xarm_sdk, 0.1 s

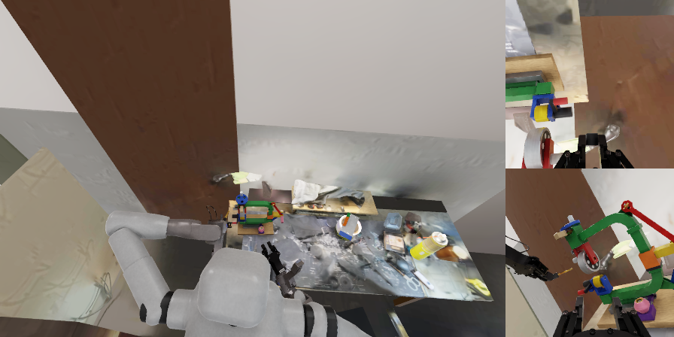R 327 -95 132, 81 54 23, 57 -67 -47, 36. L 404 124 181, 56 7 -82, -3 100 6, 15. Camera -102 -39 1193, 65 4 -76, 8 -100 2
right.set_servo_cartesian([327.2, -94.6, 131.7, -64.5, -58.2, -78.7])
right.set_gripper_position(432)
left.set_servo_cartesian([404.5, 124.0, 180.8, 175.6, 34.2, 179.5])
left.set_gripper_position(176)

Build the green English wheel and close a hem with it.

right.set_servo_cartesian([327.1, -94.5, 131.8, -64.4, -58.2, -78.7])
right.set_gripper_position(439)
left.set_servo_cartesian([380.5, 107.4, 197.5, 175.8, 38.5, 186.5])
left.set_gripper_position(0)
